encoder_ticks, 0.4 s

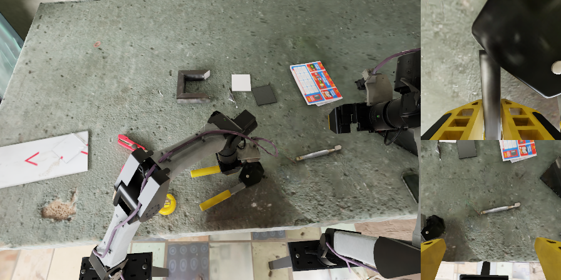R joints -12 77 97 -83 -7 -11, 275 -349 314, 47 2 -89, 2 -100 -1, 94. L joints -51 130 109 -65 5 30, 280 -51 64, -2 -12 -99, -99 -17 4, 17. Camera -40 18 847, 48 -1 -88, -7 -100 -2
1911,2922,3154,1101,1971,1922,94,1473,3524,3291,1308,2106,2386,17

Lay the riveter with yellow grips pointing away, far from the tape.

1911,2922,3154,1101,1971,1922,94,1425,3553,3409,1269,2029,1926,0
